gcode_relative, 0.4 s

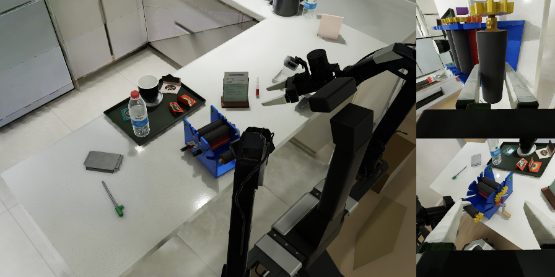R 324 -148 271, 68 61 -41, 55 -79 -27, 98. L 306 14 124, 69 -27 -67, -67 10 -73, 36. Camera -235 649 1148, 48 -45 -75, -69 -73 0

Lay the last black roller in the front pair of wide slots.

T1 G91 G1 X0.0 Y0.0 Z0.0 A0.0 B0.0 C0.0 S99.0
T2 G91 G1 X0.0 Y-0.4 Z0.3 A0.0 B0.0 C0.0 S22.3
